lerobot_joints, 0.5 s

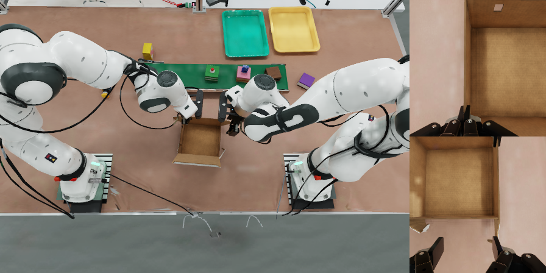R joints 59 -8 7 -160 23 161 -39, 167 -139 135, -4 23 -97, 99 -10 -7, 70. L joints -30 18 -30 -138 16 163 21, 233 44 78, 1 -18 -98, -100 7 -3, 4. Camera -224 -12 1124, 33 -2 -95, -1 -100 1
{"right_j1.pos": 58.9, "right_j2.pos": -8.3, "right_j3.pos": 7.2, "right_j4.pos": -160.0, "right_j5.pos": 22.8, "right_j6.pos": 161.1, "right_j7.pos": -38.7, "right_grip.pos": 79, "left_j1.pos": -30.2, "left_j2.pos": 18.1, "left_j3.pos": -29.9, "left_j4.pos": -138.3, "left_j5.pos": 15.8, "left_j6.pos": 163.1, "left_j7.pos": 21.3, "left_grip.pos": 4}

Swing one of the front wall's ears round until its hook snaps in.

{"right_j1.pos": 56.5, "right_j2.pos": -6.3, "right_j3.pos": 7.3, "right_j4.pos": -161.8, "right_j5.pos": 17.8, "right_j6.pos": 164.6, "right_j7.pos": -38.0, "right_grip.pos": 79, "left_j1.pos": -30.6, "left_j2.pos": 18.4, "left_j3.pos": -29.6, "left_j4.pos": -138.5, "left_j5.pos": 16.2, "left_j6.pos": 163.4, "left_j7.pos": 20.8, "left_grip.pos": 0}
